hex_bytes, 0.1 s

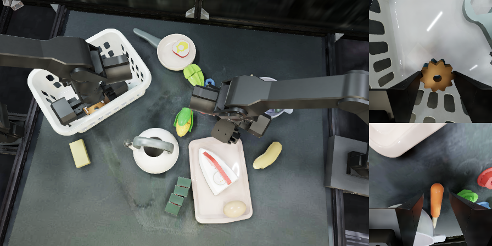R 149 693 227, 15 95 27, -86 -1 50, 43. L -237 684 228, -15 98 -10, 80 18 58, 49. Camera 712, 2 96 27, 100 -2 0

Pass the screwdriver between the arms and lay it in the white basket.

802805800800800800FFF800800800800800800A17
